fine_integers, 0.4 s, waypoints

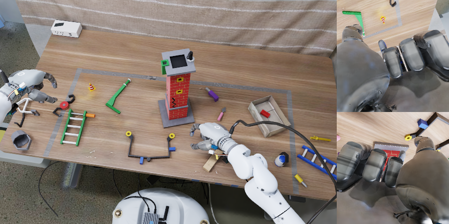R 459 -107 110, -3 42 -90, -100 -6 0, 30, tips -49 -143 233, -47 -182 234, -20 -142 135, 1 -143 131, 21 -149 124. L 506 400 284, 9 -11 -99, 94 35 5, 41, tips -67 141 220, -68 193 221, -32 149 122, -11 151 120, 9 156 112. Camera 32 -62 1116, 47 6 -88, 12 -99 0
45918,-10653,10988,-20445,19224,4594,3016,-4884,-14313,23349,-4745,-18169,23409,-1997,-14248,13457,100,-14336,13128,2068,-14888,12371,50613,39988,28425,17133,24605,-581,4120,-6715,14095,21983,-6807,19273,22054,-3161,14879,12218,-1075,15092,11992,904,15631,11245

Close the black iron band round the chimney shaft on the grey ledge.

45347,-3800,4529,-21070,17690,5561,2948,-4884,-14312,23350,-4745,-18170,23409,-1997,-14247,13458,100,-14336,13128,2068,-14888,12371,50619,39962,28436,17126,24608,-595,4065,-6716,14094,21984,-6810,19282,22055,-3161,14879,12218,-1075,15092,11992,904,15630,11245
